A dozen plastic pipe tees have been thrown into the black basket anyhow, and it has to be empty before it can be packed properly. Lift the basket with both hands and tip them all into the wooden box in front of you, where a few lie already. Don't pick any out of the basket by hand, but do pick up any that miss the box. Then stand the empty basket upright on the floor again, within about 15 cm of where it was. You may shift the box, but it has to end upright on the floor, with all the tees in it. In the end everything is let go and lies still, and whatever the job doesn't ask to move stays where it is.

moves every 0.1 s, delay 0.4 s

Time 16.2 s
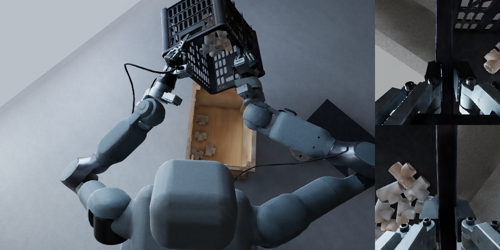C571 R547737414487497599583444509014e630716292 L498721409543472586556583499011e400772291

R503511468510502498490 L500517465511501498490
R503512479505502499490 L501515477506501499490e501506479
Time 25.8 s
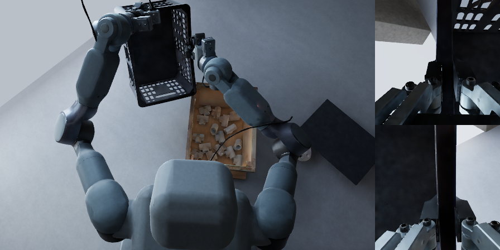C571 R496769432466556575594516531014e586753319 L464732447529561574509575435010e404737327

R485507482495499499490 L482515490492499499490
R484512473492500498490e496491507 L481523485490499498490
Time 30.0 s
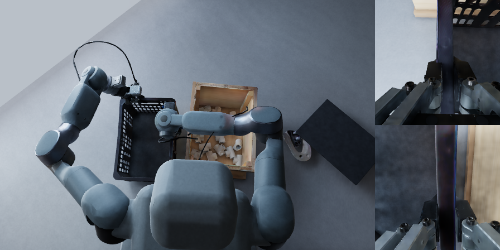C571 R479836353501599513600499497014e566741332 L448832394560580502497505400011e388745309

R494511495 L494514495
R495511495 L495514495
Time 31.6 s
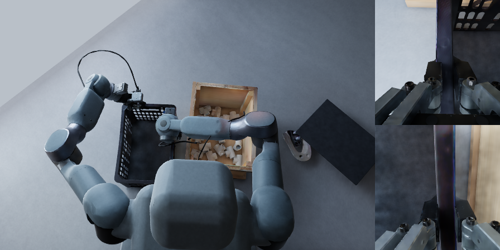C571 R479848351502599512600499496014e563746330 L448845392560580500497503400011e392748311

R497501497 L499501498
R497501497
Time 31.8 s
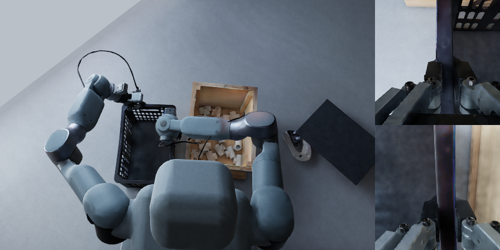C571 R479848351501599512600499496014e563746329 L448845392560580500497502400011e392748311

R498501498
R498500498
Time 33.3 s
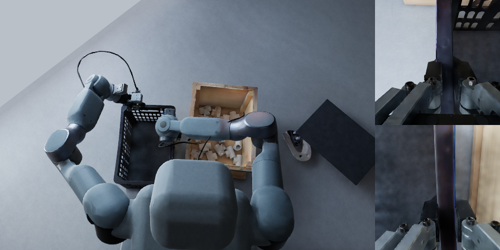C571 R478848350501599511600500496017e563747329 L447846391559580499496501400014e392749311

R502499503 L500498502
L500499502
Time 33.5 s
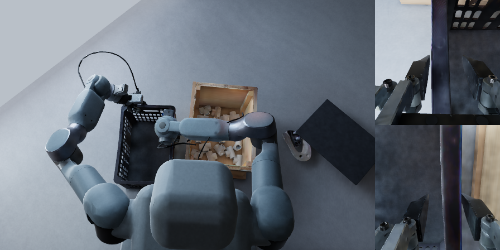C571 R477849349500599511600500497043e563747329 L448847390559581498496500400043e393749311

hold
R500484500 L500484500
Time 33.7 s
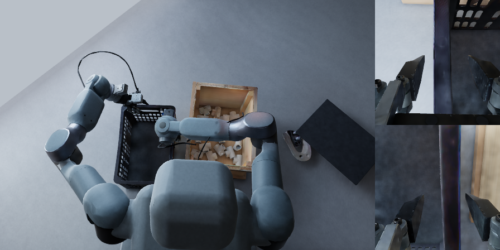C571 R477849349500599511600500496050e563747329 L447846391559581499496501400050e392749311

R500468500 L499468500
R497453500 L495454502
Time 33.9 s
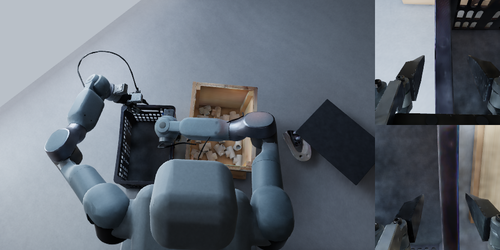C571 R477849350501599511600500496050e563747329 L447846391559581499496501400050e392748311

R498448499 L494450501
R497450498 L491454501
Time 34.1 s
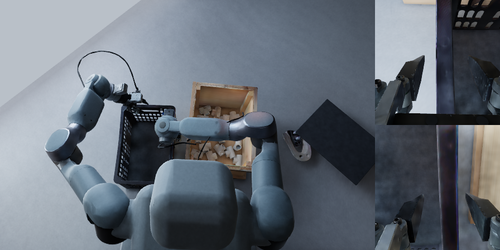C571 R478848350501599511600499496050e563746330 L447845391559581499496501400050e392748311

R497454498 L489459501
R498474498 L493478500
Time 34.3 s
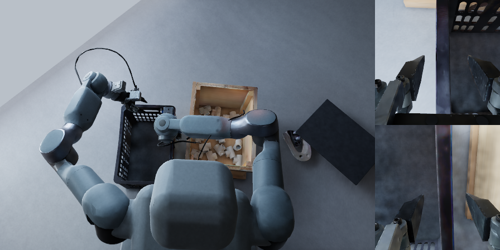C571 R478840350502599511600498496050e564743331 L446838391559581499497501400050e388745309

R498491500 L498492501
L501501499
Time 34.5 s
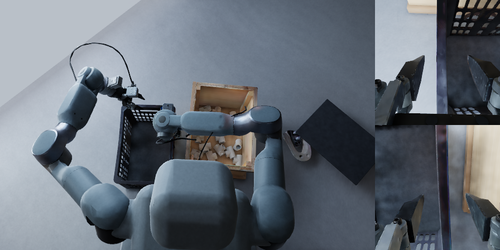C571 R478830349502599511600499496050e566739333 L444828391559581499497501400050e385741308

L501501499
hold
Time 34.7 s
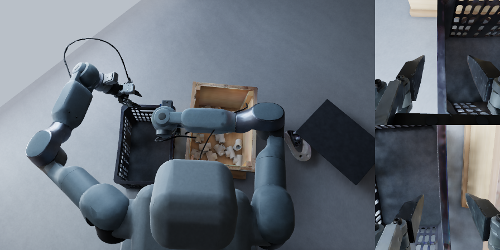C571 R478822349501599512600499496050e566736334 L442821392559581499496501400050e383738307

hold
hold
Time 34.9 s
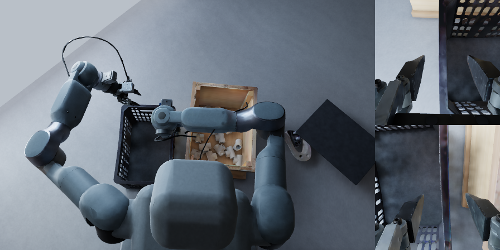C571 R477821349501599512600499496050e566735334 L442820392559581499496502400050e382738307

hold
hold
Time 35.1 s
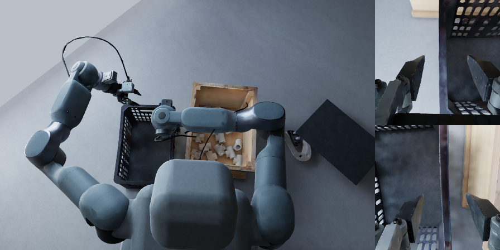C571 R477821349501599512600499496050e566735334 L442820392559581499496502400050e382738307

hold
hold
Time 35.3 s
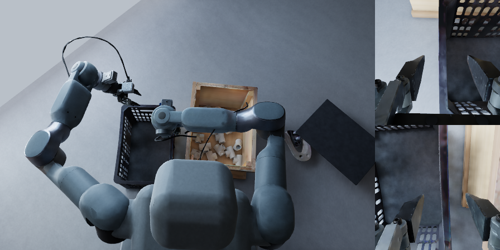C571 R477821349501599512600499496050e566735334 L442820392559581499496501400050e382738307

hold
hold
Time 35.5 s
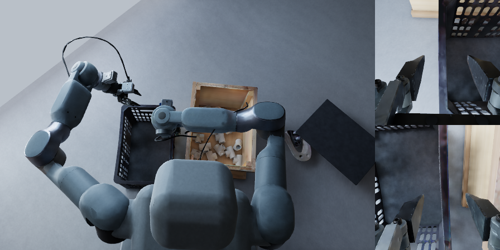C571 R477821349501599512600499496050e566735334 L442820392559581499496501400050e382738307

hold
hold
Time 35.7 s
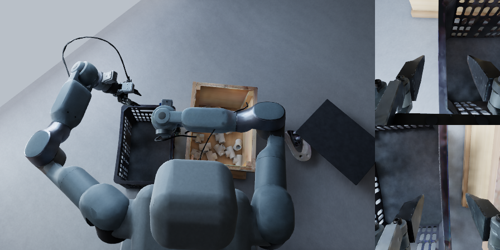C571 R477821349501599512600499496050e566735334 L442820392559581499496501400050e382738307

hold
hold
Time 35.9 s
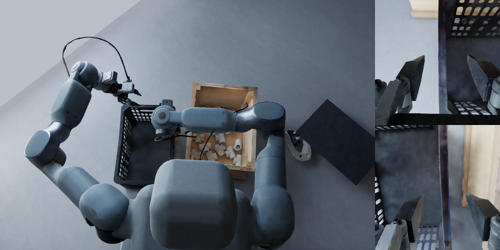C571 R477821349501599512600499496050e566735334 L442820392559581499496501400050e382738307

done
